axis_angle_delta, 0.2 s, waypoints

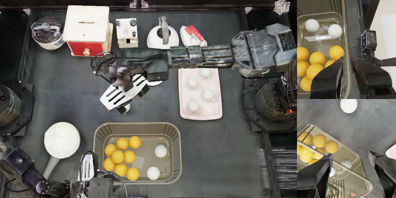R -40 21 157, -7 -2 -100, 65 -76 -3, 56. L -258 64 126, 6 -71 -71, -100 1 -9, 7. Camera -294 -12 867, 35 -2 -93, -3 -100 1

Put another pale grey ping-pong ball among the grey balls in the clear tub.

right position: 4.3 3.5 -8.4; rotation: 0.14 -0.62 -0.77 6.5; gripper: 5.7
left position: 0.1 0.0 0.0; rotation: -0.04 0.10 0.99 0.6; gripper: 0.0
